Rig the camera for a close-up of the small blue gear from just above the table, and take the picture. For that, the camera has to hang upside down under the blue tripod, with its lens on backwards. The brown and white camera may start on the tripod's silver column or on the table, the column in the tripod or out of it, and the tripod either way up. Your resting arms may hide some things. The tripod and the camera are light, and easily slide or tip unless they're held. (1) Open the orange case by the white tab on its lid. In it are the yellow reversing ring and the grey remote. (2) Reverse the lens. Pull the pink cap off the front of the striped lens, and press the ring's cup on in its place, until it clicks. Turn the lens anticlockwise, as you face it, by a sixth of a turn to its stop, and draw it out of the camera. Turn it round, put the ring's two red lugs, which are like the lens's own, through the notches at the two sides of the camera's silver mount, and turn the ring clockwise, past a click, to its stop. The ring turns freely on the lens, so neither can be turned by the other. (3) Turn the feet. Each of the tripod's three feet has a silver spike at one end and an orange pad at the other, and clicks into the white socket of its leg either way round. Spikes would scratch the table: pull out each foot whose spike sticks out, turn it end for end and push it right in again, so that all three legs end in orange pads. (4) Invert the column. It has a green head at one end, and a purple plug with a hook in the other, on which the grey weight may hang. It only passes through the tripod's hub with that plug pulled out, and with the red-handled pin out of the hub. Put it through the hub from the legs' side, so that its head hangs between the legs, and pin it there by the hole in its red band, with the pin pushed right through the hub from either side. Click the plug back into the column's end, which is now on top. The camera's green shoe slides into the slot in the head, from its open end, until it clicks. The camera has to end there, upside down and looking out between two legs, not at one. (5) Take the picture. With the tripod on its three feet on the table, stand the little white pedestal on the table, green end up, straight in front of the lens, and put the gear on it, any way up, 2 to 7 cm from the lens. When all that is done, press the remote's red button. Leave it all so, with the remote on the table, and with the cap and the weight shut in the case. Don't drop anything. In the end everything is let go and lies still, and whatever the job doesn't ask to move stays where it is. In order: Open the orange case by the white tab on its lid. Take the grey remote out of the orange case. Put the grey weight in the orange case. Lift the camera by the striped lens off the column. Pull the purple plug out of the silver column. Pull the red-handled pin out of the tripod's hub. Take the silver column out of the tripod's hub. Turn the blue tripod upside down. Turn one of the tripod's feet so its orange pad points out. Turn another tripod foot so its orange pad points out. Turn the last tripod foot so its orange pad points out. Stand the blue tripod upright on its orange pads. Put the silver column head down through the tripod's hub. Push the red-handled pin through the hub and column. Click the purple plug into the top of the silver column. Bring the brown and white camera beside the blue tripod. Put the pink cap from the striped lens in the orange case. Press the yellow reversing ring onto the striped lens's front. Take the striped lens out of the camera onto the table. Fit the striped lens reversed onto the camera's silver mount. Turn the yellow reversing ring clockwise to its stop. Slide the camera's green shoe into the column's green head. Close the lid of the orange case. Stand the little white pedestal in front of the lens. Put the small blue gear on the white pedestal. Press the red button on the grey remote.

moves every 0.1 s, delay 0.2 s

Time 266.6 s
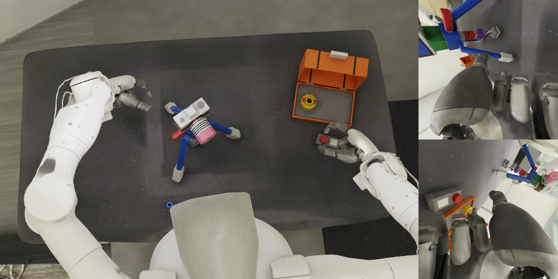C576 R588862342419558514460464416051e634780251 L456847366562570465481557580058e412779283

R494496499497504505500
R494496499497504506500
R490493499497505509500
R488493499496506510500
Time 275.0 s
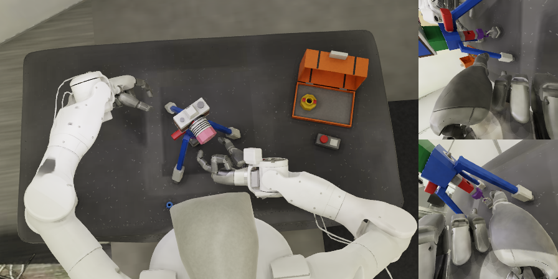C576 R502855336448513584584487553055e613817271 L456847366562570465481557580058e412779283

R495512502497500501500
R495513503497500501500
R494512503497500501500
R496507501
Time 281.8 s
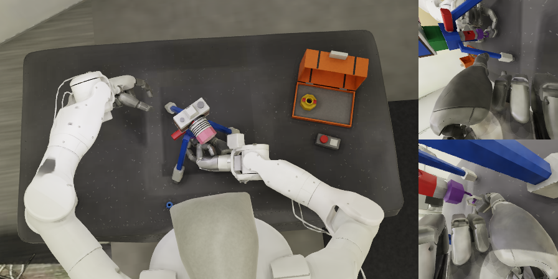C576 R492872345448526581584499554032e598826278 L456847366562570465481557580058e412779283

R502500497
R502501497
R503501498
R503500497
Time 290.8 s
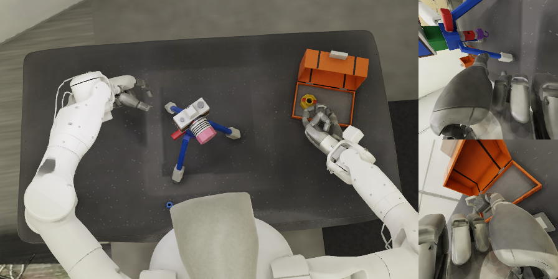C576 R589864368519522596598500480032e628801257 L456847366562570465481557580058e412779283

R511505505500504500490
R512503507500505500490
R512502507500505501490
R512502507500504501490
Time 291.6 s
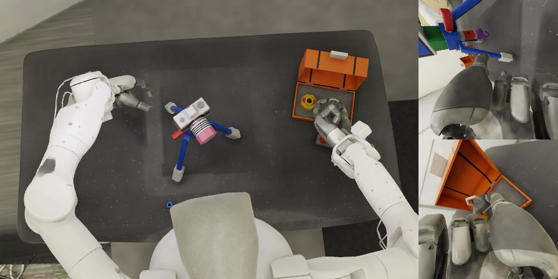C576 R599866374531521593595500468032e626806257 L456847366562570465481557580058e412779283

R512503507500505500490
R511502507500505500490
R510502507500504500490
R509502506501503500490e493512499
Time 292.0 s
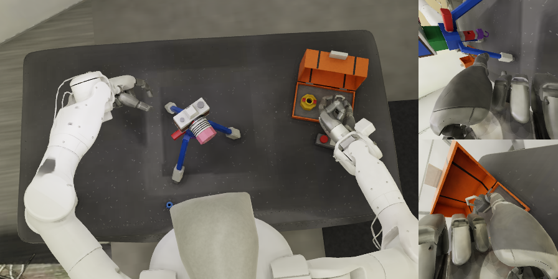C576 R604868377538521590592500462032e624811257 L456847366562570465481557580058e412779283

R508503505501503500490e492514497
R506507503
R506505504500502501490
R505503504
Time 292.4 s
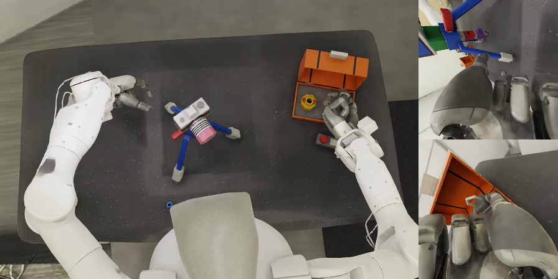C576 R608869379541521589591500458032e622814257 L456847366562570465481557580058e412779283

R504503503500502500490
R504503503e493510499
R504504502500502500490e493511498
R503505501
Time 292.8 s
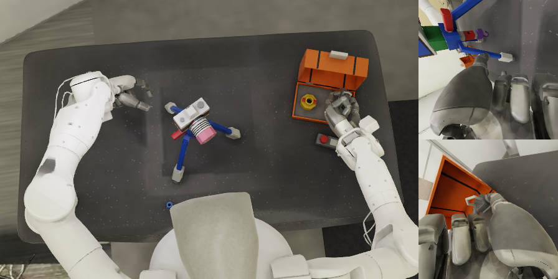C576 R610870380543520588590500456032e620816258 L456847366562570465481557580058e412779283

R502502501
R501502501
R500503501
R499503501
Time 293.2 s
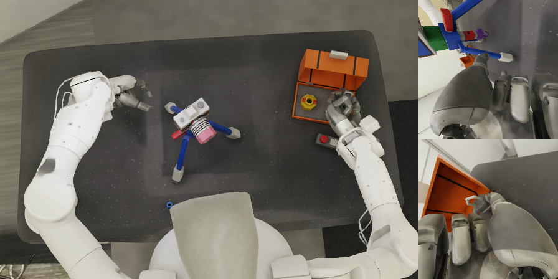C576 R611872381545521587589500454032e619819258 L456847366562570465481557580058e412779283

R499503500e495507498
R500504500e494508498
R500505499
R500504500
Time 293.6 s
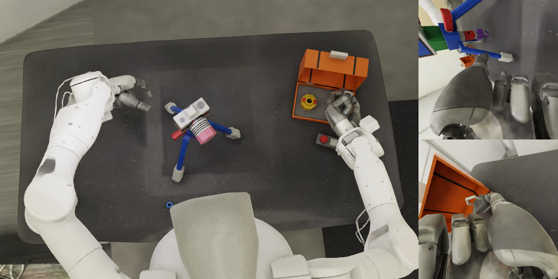C576 R611873381545521587589500454032e618820258 L456847366562570465481557580058e412779283

R500504500
R499503501
R499503501
R499503500
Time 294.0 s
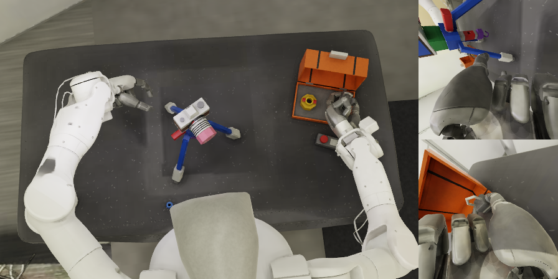C576 R611875381545521587589500454032e617821258 L456847366562570465481557580058e412779283

R500503500
hold
hold
hold
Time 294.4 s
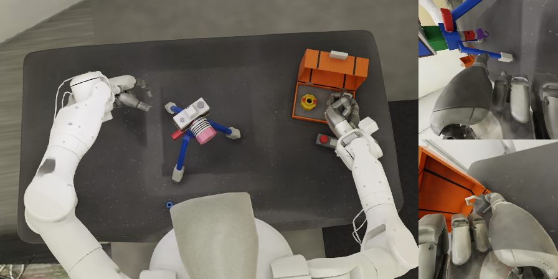C576 R611876381545521587589500454032e616822258 L456847366562570465481557580058e412779283

hold
R499500500500501500523
R499500500500501500523
R500500500500500500516
hold
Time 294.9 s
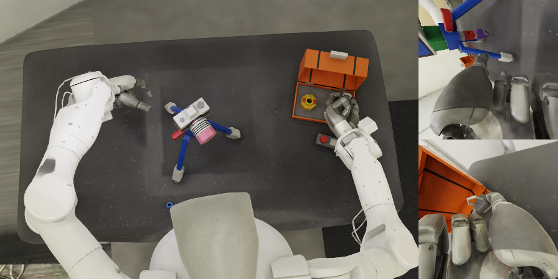C576 R611876381545520587589500454049e616822258 L456847366562570465481557580058e412779283

hold
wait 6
R499500498 L502494499500501501500
R498499495 L503489499501503502500
R497499494 L503486499501504502500
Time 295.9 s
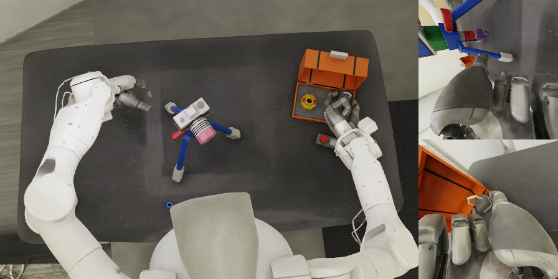C576 R611876380545520587589500454051e616822257 L456847366561571465481557580058e411778283

R498499494 L504486498501504502500
R498499494 L504486498502504502500
R498499494 L503487498502504502500
R497500495 L503486498501504502500
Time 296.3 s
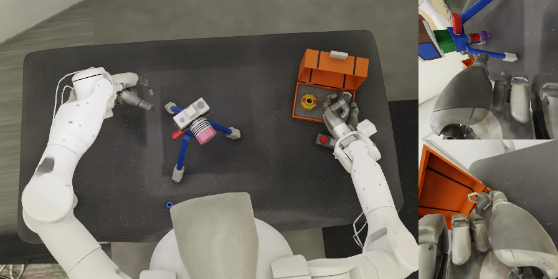C576 R609875378545520587589500454051e617821256 L458841366557573463484554582058e411775283

R498500496 L503488499501504502500
R498499495 L503489499501504502500
R498499494 L504487498501504502500
R498500494 L504486498502504502500
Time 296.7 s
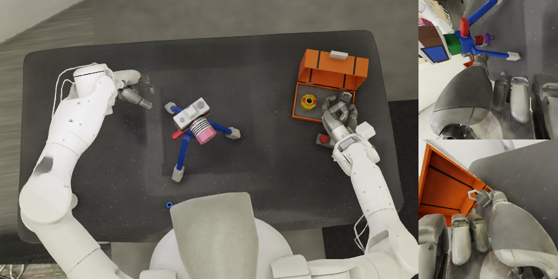C576 R608874376545520587589500454051e618820254 L459836365553575461487553584058e411772283

R498499494 L504486498502504502500
R498499494e499503493 L503486498501504502500e503485501
R498499494e499504492 L503486498501504502500e504484501
R496501494 L505485499502504502500
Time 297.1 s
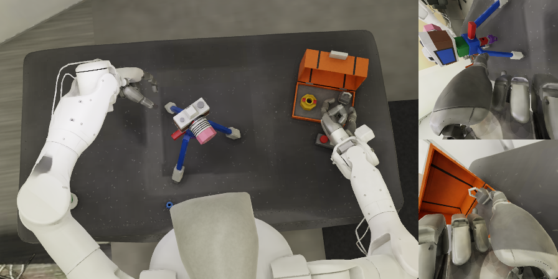C576 R608874374545520587589500454051e619820252 L461830364548578459490551586058e412768283

R497500495 L504489499502504502500
R497497495499499499500 L503489498501504502505
R495495495498497498500 L504487498501504502505
R495494495498497497500 L504486498502504502500
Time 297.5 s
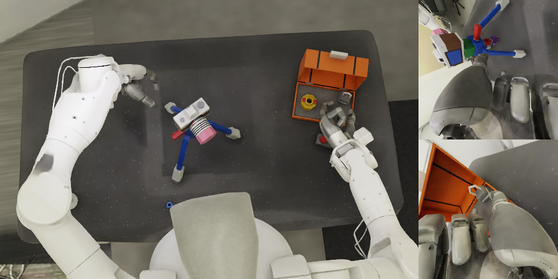C576 R606873372544521587589500455051e620820250 L462825363543580458494549587059e413764283

R495494495498497497500 L504486498502504502500
R495494495499497497500 L504486498501504502500e506485500
R494494495499496496500 L504486498501504502500e508483501
R495495495498496496500 L504485499502504502500
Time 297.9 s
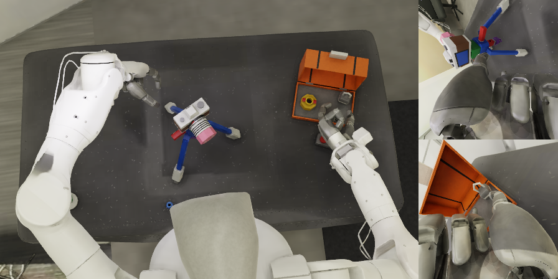C576 R603870370541521589591495459051e622816249 L464819362538582458498547588060e414761283

R496496496498497497500 L504489499501504502500
R495495495498497497494e502498496 L504489498501504502500
R493493494498497497494e503496495 L505487497502504502500
R493494494498496497500 L505486497502505503500e507484498
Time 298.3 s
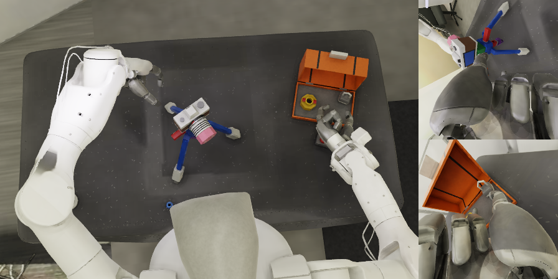C576 R601868368537521590593489464050e624813248 L465814362533584457501545589060e416755283

R494493494498496496500 L505487497502505503500e509483499
R493493494498496496500 L506486498503505503500
R494493494498496496500 L505487498502505503500
R496495495499497497500 L504491498501503502500
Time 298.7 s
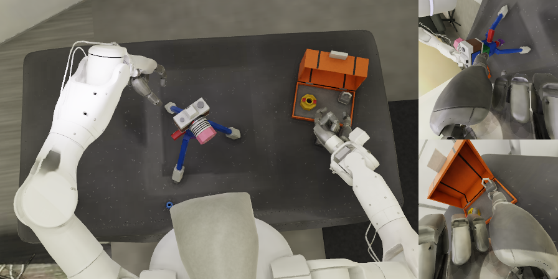C576 R598865365533521592594483470047e626810247 L467809361527587458506542591060e418751282

R495494495499497497500 L505492498502503502500
R492492494498496496500 L506491497503505503500e508484497
R492491493498495495500 L507490496503506503500e510482496
R492492493498495495500 L507489496503505503500
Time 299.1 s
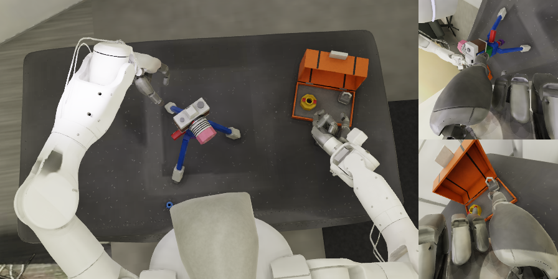C576 R595862363529522593594478476047e628806247 L469805360521589459510540591060e420747281

R492492493497495495500 L506491496503505503500
R495494495498497497500 L505494498503504502500
R495494495499497497493e502496497 L505495498503504502500e508488496
R492493493498496496493e502494497 L506494496503504503500e509485495
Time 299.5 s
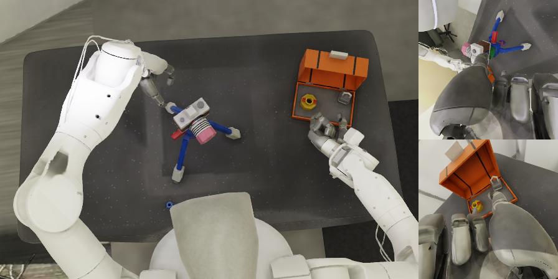C576 R592858361524523594594471483047e631801247 L472801358515591462514536592060e423742280

R491493492498495495500 L508492496504505504500
R492492493498495495500 L507493496504505503500
R492492493498495496500 L507494496503505503500
R494494495498497497500 L505496497502504502500e508490497
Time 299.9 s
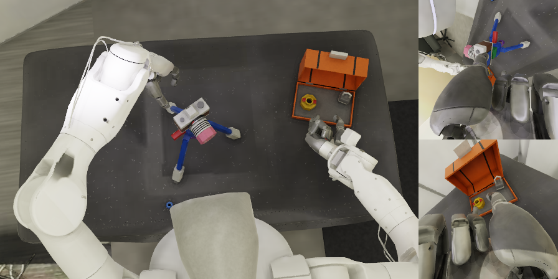C576 R589855358519524595593465490039e632797247 L475799356508594466519532593060e425738278

R493496495499496497500 L506495497503504502500e509488496
R490495494500494497500 L507493496504505503500
R489495493500494496500 L507493496504505504500
R489495494500494496500e501495500 L507494496503505504500
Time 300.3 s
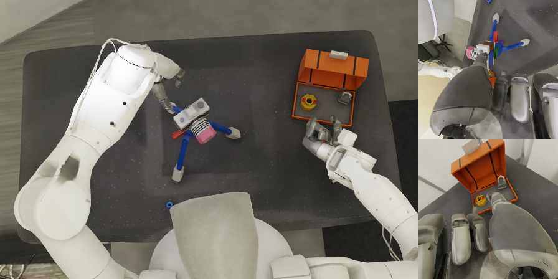C576 R585853355514524596592460497039e633792247 L477797355502595469524529593060e427734277

R489495494499494496500e501496500 L507494496503505504500
R488497493500494497500 L508493495504505503500
R488498494501494497500 L508493495504506503500e508488493
R487499495502494497500 L507494496504505503500e510488494
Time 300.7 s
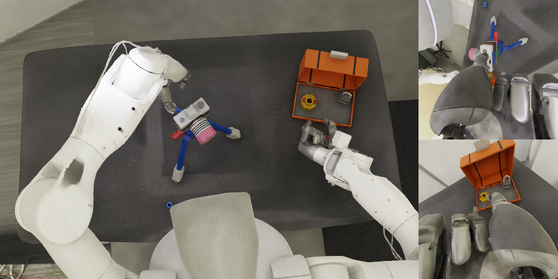C576 R581850353506524597589455505039e633790248 L480794353494596474529526592060e429731275

R487498495502494498500 L507494496504505504500
R487498494501494498500 L506493496504505504500
R491499496501496498500 L505495497502504502500
R491500497501496498500 L505496497502504502500
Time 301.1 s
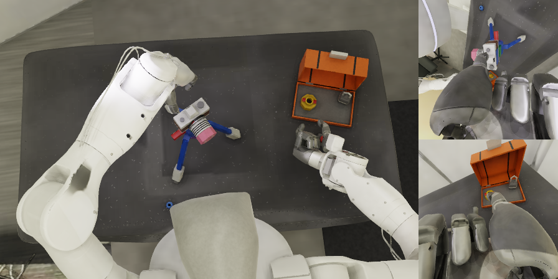C576 R575850351498521598587452512039e633790248 L483791351487597480535523591060e432727273

R488500495502494498500 L506495497503504503500
R487499495502494498500 L508494496503505503500
R487499495501494498500 L507494496504505503500
R487499495502494498500 L507494496504505503500
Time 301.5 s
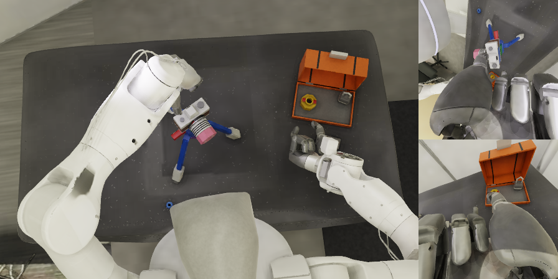C576 R571850349491519598584449517039e633790248 L485789350483597485540521589060e433726271

R490499496502495499500 L505495497503504503500
R490499496501495499500 L505497497502504503500
R488499495501494498500 L506498496502505503500
R487499495502494498500 L506499495503506503500e497501500
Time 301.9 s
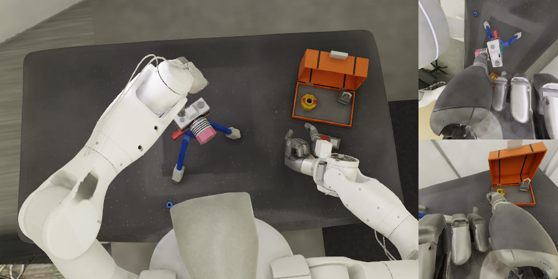C576 R566849347484517597581446523039e633792248 L487788348478597490544519588060e434724270

R486499495502494498500 L506499496503505503500e496502501
R486499495502494498500 L505499496503504503500
R491499497501496499500 L504499497502504502500
R490499496501495499500 L504501498502504502500
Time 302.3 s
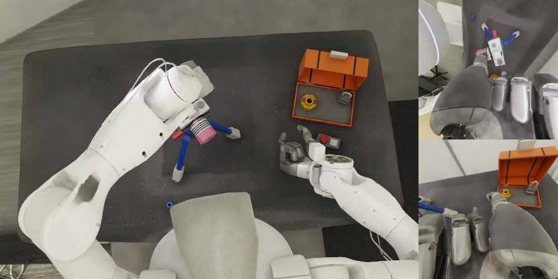C576 R560849345475515596577442529039e633794248 L490787346473596496550518585061e434724270

R488499495502494498500 L505504496502505503500
R486499495502494498500 L505505496502506504500
R486499495502494498500 L505505496502506504500e496505504
R487499495502494498500 L505505495502505503500e495506505
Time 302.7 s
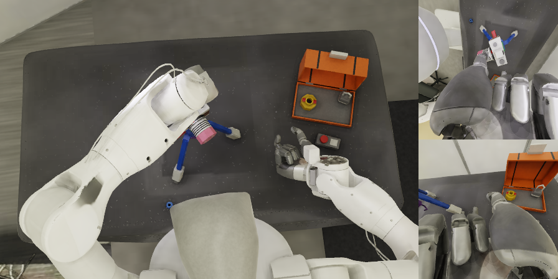C576 R556848343468513594572440533039e632796248 L492788345468595501555518581061e435723270

R490499497501496499500 L502504497501503502500
R490499498502497500500 L503505497501504503500
R487500497503496500500 L504507496502506503500
R485500496503496501500 L505507496502506503500
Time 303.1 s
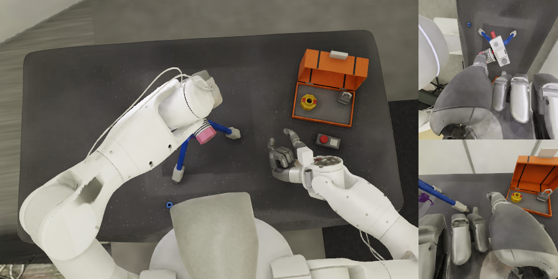C576 R551848342462512592569437536039e631799248 L493790343464593505560518578061e434724270

R486499497503496501500 L504507496502505503500
R486499497503496501500 L504508495502506504500e497505505
R489499498503497500500 L503505497501504503500e496506506
R489500499503499501500 L503506497501503502500
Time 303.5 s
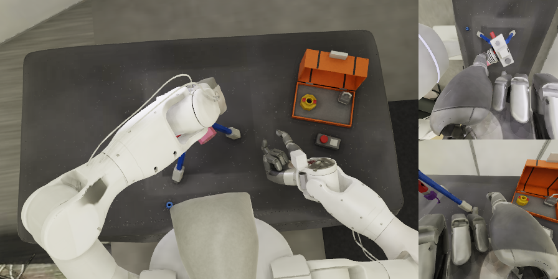C576 R545848340456507590567436538039e629803248 L495794342460591512566519573061e435724271

R487500499504499503500 L503507496502505503500
R485500499505499504500 L504507496501506503500
R485500500504499504500 L504507496501505503500
R485500500504500504500 L504508496502505504500
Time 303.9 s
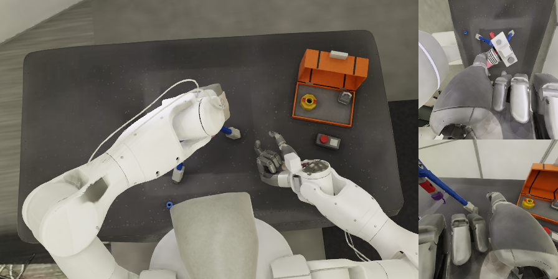C576 R540848340454500589568436535039e627807248 L496796340458589516569521569061e435725272

R488500500504500503500 L504506497502505503500
R488500500504500503500 L504506497501505503500e499504504
R486500500505500504500 L504507496501505503500e498505505
R485500500505500505500 L503508495501505503500
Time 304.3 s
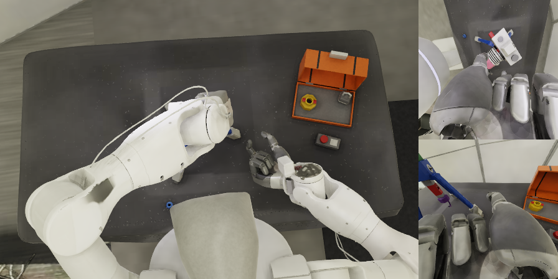C576 R535848340454493589571437532039e625813248 L498799339455587521573523564061e436725273

R486500500504500505500 L503507496502505503500
R486500500504500505500 L504507496502505503500
R487500500505500504500 L504506497502505503500
R486500500505501504500 L502503499501503502500
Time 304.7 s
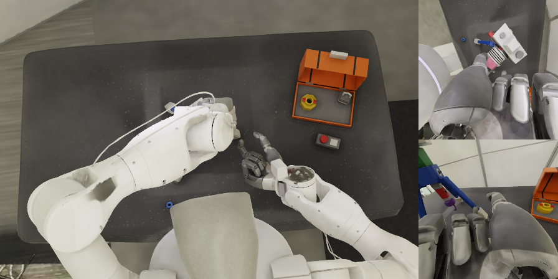C576 R529848340455484588575440527039e621818248 L500802337453584526577525559061e436726274

R486501501504501504500
R486500501504500505500
R486500500505500505500
R487500500504500504500
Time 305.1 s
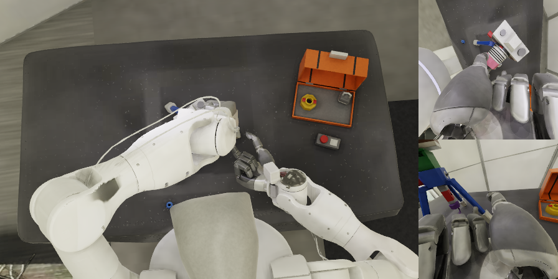C576 R523849340457475587579443523039e617823248 L500803336452583528578526557061e437726274

R489500500503500503500
R491500500503500503500 Le496504502
R492500500503500503500 Le496504502
R492500500503501502500
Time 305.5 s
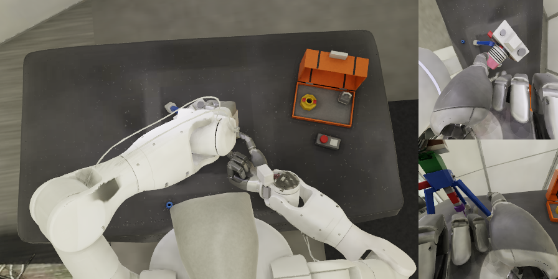C576 R519849340458468585581445520039e613827248 L500803336452583528578526557061e437726274

R492500500503501502500
R493500501502500502500
R494499501502500502500
R495499500502500502500
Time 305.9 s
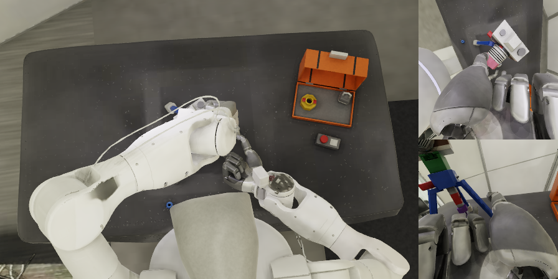C576 R515849340459464584583447517039e611830248 L500803336452583528578526557061e436727275

R495500500
R495500500501500502500
R496500500
R496500500502500501500
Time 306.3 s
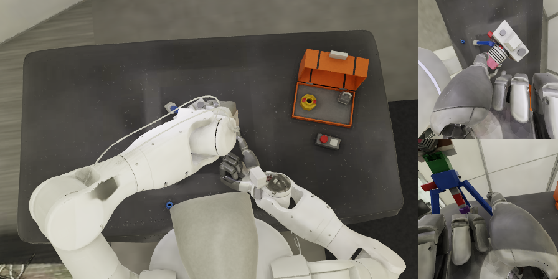C576 R513849340460461583584448516039e609831249 L500803336452583528578526557061e436727275

R496499500
R496499500501500502500
R496500500
R496500500501500501500
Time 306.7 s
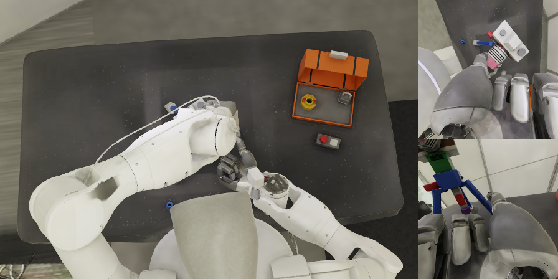C576 R512849340461459582585449515039e608832249 L500803336452583528578526557061e436727275

R497500500502500501500
R496500500
R496500500501501502500
R496499501
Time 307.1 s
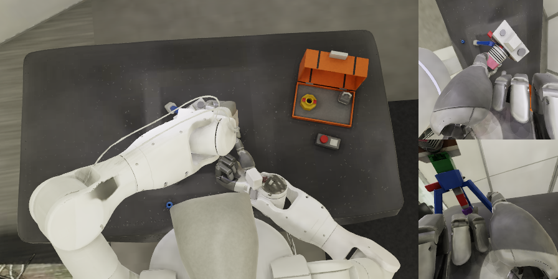C576 R510849340461457581586450514039e606833249 L500803336452583528578526557061e436727275

R498500500
hold
hold
hold
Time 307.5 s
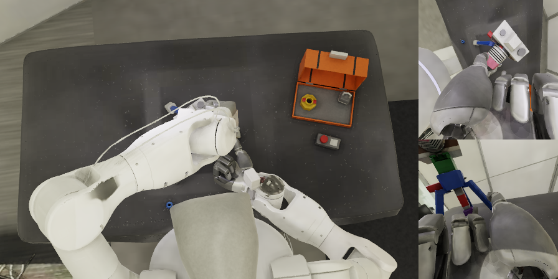C576 R510849340463456581586451513039e605834249 L500803336452583528578526557061e436727275

R499498503501500500500 L498503501
R497497506 L496506501
R496496507 L496507502
R497496507 L497506502
R497496506500499501500 L497506502
R497497505 L497505502501499500500
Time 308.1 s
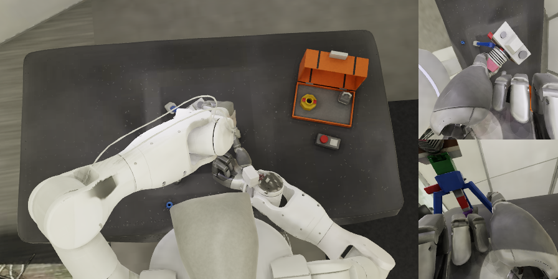C576 R508848343462455581586451513039e604835251 L498806337452583528578526557061e436728275

R498498505 L498504502
R498497504 L498504501
R498497504 L498504501
R498498504 L498504502
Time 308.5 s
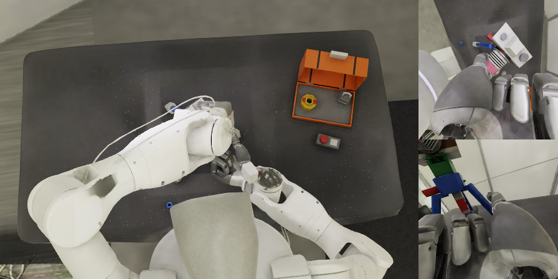C576 R508847345462455581586452514039e603835252 L497807337451583528577526558061e435729276

R499499503 L499502501
R499498502 L499502501
R499498502 L499502501
R499498503 L498503502
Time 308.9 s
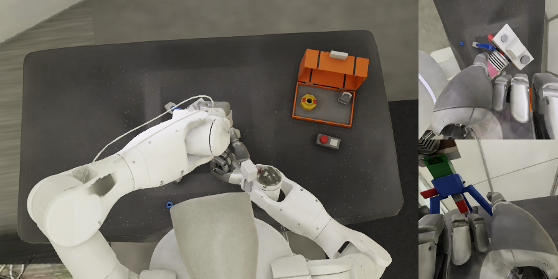C576 R507847346462455581586452514039e602835253 L497809338451583528577526558061e435729276

R498498504 L498503502
R498498504501500500500 L499503501
R499498503 L499503501
R498498502 L499503502
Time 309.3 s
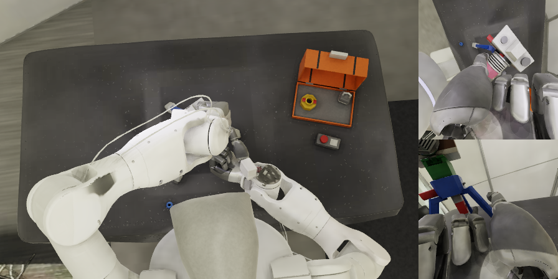C576 R507846347462454581586451513039e602835254 L496810338451583528577526558061e434730276

R498498503 L499503502
R498498503 L498503501
R499498502 L499502501
R500499501500500501461 L500500501501500500468
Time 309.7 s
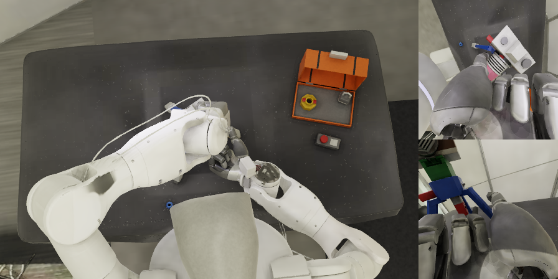C576 R506845348462454580586451513039e601836255 L495811338451583528577526558061e434730277

R500499501500500501461 L500500501501500500468
R500499500500500500489 L500500500500500500487
R499499500500500500489 L500500500500500500489
R499499500500500500489 L500500500500500500489
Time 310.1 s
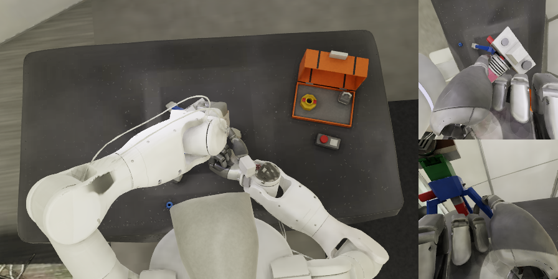C576 R506845349462454580586452513014e601836255 L495811339451583528577526558043e434730277

L500500501500500500489
L500500500
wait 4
L503499497
L506500493
L505500495
L504500495
